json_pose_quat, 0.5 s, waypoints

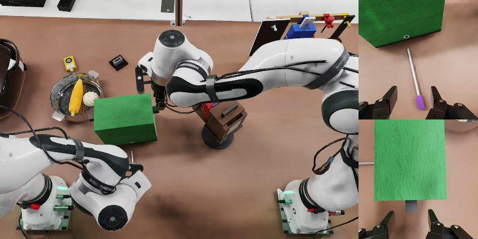R 322 82 240, -2 19 -98, 98 18 2, 57. L 45 171 142, 47 6 -88, -7 -99 -10, 56. Camera -151 -7 1105, 42 0 -91, 2 -100 1
{"right": {"position": [0.322, 0.082, 0.240], "rotation": [0.070, -0.638, -0.763, -0.069], "gripper": 0.057}, "left": {"position": [0.045, 0.171, 0.142], "rotation": [0.042, -0.968, 0.044, -0.243], "gripper": 0.056}}

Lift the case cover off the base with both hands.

{"right": {"position": [0.319, 0.077, 0.231], "rotation": [0.066, -0.646, -0.758, -0.057], "gripper": 0.056}, "left": {"position": [0.054, 0.196, 0.223], "rotation": [0.060, -0.965, 0.180, -0.181]}}
